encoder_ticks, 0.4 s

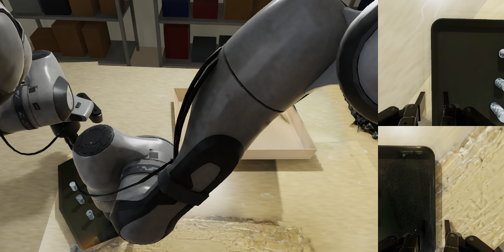R joints 16 38 38 -119 -42 144 136, 328 167 20, 2 -2 -100, -80 -60 0, 31. L joints -9 32 13 -119 -14 148 67, 574 347 22, -3 -1 -100, -80 -60 3, 30. Camera 14 34 706, 70 -4 -72, -6 -100 0
2235,2478,2476,689,1573,3684,3595,31,1949,2408,2196,694,1893,3728,2805,30

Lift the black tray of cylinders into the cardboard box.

2231,2475,2475,679,1570,3709,3597,31,1949,2406,2196,686,1893,3737,2806,31
